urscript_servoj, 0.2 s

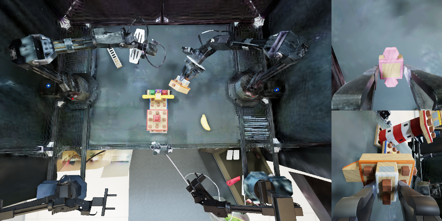R joints -34 -2 44 75 61 -13, 19 -103 136, -59 63 -50, -5 59 80, 31. L joints 19 -4 21 7 46 34, 159 80 167, 23 -40 -89, -90 27 -35, 30. Camera -310 -5 1035, 19 -1 -98, -1 -100 1
servoj([-0.5937, -0.0291, 0.7617, 1.3043, 1.0669, -0.2300]) # right
rq_move(133) # right
servoj([0.3380, -0.0644, 0.3635, 0.1210, 0.8057, 0.6008]) # left
rq_move(136) # left

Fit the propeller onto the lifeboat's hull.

servoj([-0.6030, -0.0318, 0.7598, 1.3247, 1.0629, -0.2432]) # right
rq_move(178) # right
servoj([0.2367, -0.0516, 0.3121, 0.1365, 0.7953, 0.5595]) # left
rq_move(180) # left
